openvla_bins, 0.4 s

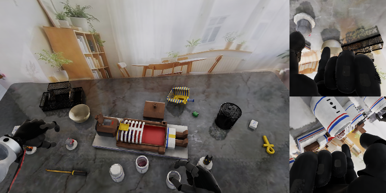R 104 261 580, -95 -5 31, -26 69 -67, 32, tips -18 -129 217, -4 -163 201, -6 -114 116, 1 -118 100, 4 -112 83. L -367 166 692, 48 52 70, -13 -75 65, 44, tips -25 141 199, -15 190 192, -14 134 98, -5 130 90, 3 129 80. Camera 711, -2 -66 -75

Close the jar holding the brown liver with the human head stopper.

128 122 121 128 128 128 96 128 128 128 128 128 128 128 128 128 128 128 128 128 128 128 82 136 129 128 129 124 140 125 126 129 126 131 129 128 128 128 128 128 128 128 128 128
